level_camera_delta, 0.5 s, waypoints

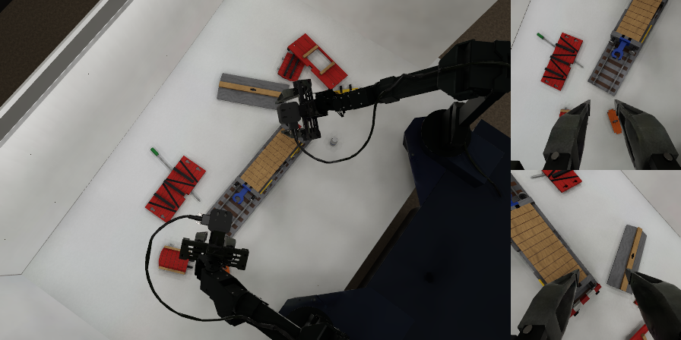R 70 1158 394, -63 77 11, -19 -28 94, 69. L -99 1121 77, -4 89 46, 98 13 -17, 36. Camera 1280, 0 98 21, 100 0 0

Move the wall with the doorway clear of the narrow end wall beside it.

R554516692498467466501 L489498478518446486499
